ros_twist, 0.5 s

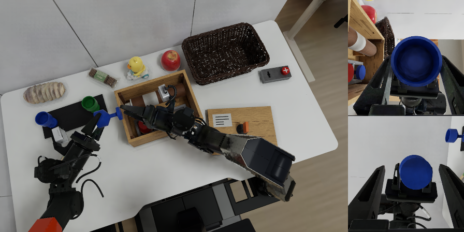R 365 79 216, 56 83 3, 6 0 -100, 61. L 364 156 211, 69 -72 -1, 1 0 100, 50. Camera 132 9 855, 26 -9 -96, -31 -95 0

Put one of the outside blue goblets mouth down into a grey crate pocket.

right_twist: {linear: {x: 0.000, y: 0.023, z: 0.000}, angular: {x: 0.00, y: 0.00, z: 0.00}}
right_gripper: {position: 0.062}
left_twist: {linear: {x: 0.000, y: 0.000, z: 0.000}, angular: {x: 0.00, y: 0.00, z: 0.00}}
left_gripper: {position: 0.008}
